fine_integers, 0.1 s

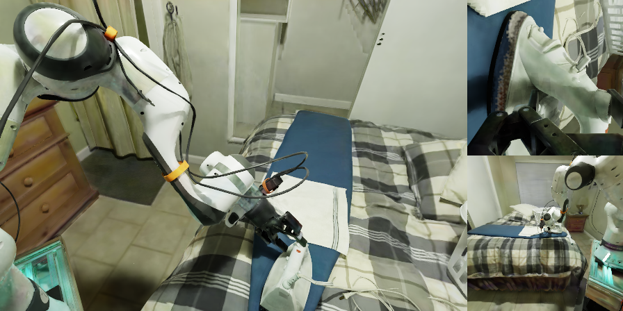R 594 -225 128, 30 -76 -57, 19 -54 82, 73. Camera 214 -405 714, 52 62 -59, 78 -63 2
59409,-22485,12833,21546,3921,2243,7304

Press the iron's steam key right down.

59594,-22599,12303,21498,3950,2381,7242
